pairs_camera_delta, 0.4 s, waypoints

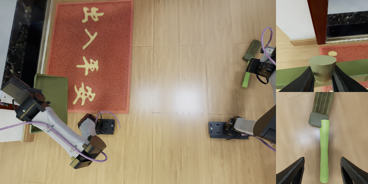R 585 -125 869, 25 -21 95, 94 30 -18, 55. L -480 41 752, -65 8 76, 12 -97 20, 24. Camera 1001, -13 -19 -97

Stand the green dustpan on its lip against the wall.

R: grip=-1 | L: position x=-81 y=+49 z=+38 rotation rx=+2.3 ry=-0.4 rz=+3.4 grip=-24
